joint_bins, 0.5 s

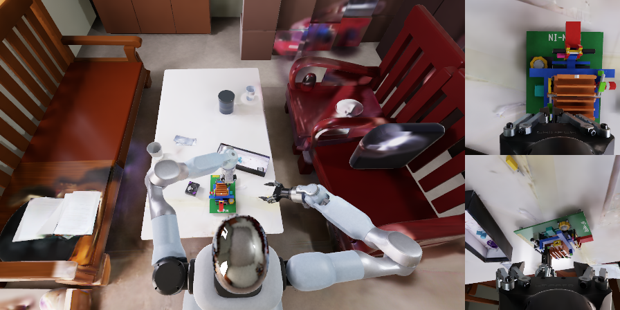R joints 33 6 -84 116 -118 11 28, 424 -161 211, 37 71 -60, -89 45 -1, 78. L joints 143 77 -90 -74 2 -30 60, 512 17 91, -1 0 -100, 1 100 0, 7. Camera -90 32 1383, 53 -3 -85, -3 -100 2

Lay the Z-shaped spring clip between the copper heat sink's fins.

128 128 128 128 128 128 128 194 132 129 123 137 123 119 136 48
